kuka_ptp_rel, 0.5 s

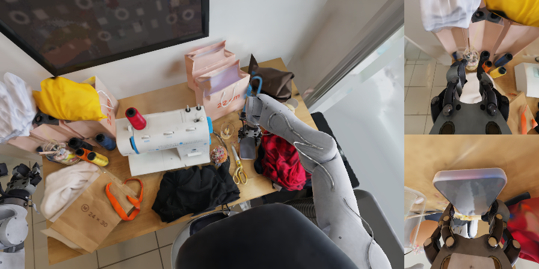R joints -9 -63 -24 -38 34 29 73, 427 -287 9, -33 13 -93, -38 -93 0, 83. L joints 101 -14 -100 -87 12 -7 -18, 511 568 272, 87 -1 -49, -1 -100 1, 21. Camera 213 23 1015, 30 -10 -95, -29 -96 0

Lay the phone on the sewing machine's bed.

R: PTP_REL {A1 1.84, A2 1.94, A3 -0.16, A4 -4.00, A5 -0.07, A6 1.92, A7 -0.22}
R: GRIP(41.9)
L: GRIP(22.0)
